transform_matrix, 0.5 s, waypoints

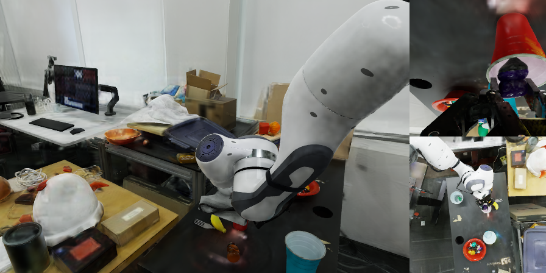R 659 70 116, 17 -62 -77, 95 30 -3, 34. Camera 240 606 588, 71 -61 -35, -65 -76 1
matrix: -0.249 0.953 0.174 0.659 0.726 0.302 -0.617 0.070 -0.641 -0.027 -0.767 0.116; gripper: 0.034

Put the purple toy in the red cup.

matrix: -0.232 0.955 0.187 0.669 0.729 0.298 -0.616 0.070 -0.644 -0.006 -0.765 0.107; gripper: 0.000
